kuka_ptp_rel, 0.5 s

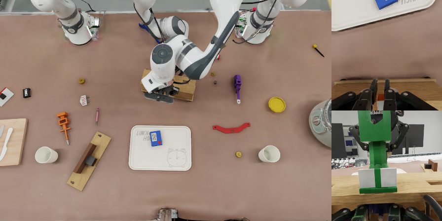R joints 74 50 7 -99 -89 89 151, 360 12 80, 97 -22 -12, -22 -98 0, 26. L joints -53 35 3 -89 -4 123 -35, 445 -6 130, -3 1 -100, -22 -98 0, 13. Camera 852 20 1050, -33 -2 -94, -1 100 -2

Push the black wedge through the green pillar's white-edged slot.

R: GRIP(0.0)
L: PTP_REL {A1 -0.06, A2 -1.02, A3 0.14, A4 1.25, A5 0.31, A6 -2.14, A7 -0.25}
L: GRIP(44.1)
